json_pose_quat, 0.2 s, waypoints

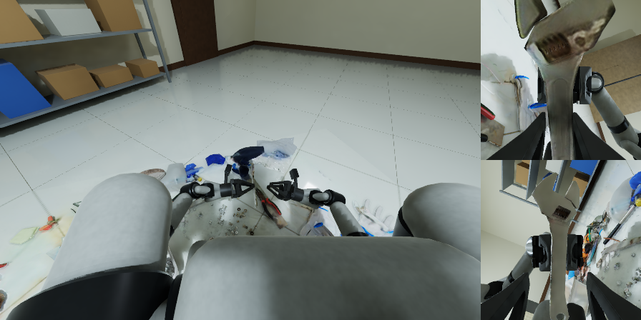R 445 -69 206, 25 96 16, 37 6 -93, 49. L 441 15 209, 19 -98 -3, -37 -10 92, 23. Base. Camera 64 60 759, 70 0 -71, 1 -100 0
{"right": {"position": [0.445, -0.069, 0.206], "rotation": [0.726, -0.648, -0.033, -0.226], "gripper": 0.049}, "left": {"position": [0.441, 0.015, 0.209], "rotation": [0.666, 0.715, -0.074, 0.201], "gripper": 0.023}, "base": [0.000, 0.000, 0.000]}

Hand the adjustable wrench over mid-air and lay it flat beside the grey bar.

{"right": {"position": [0.445, -0.069, 0.208], "rotation": [0.733, -0.641, -0.029, -0.226]}, "left": {"position": [0.440, 0.010, 0.211], "rotation": [0.672, 0.708, -0.071, 0.203], "gripper": 0.000}}
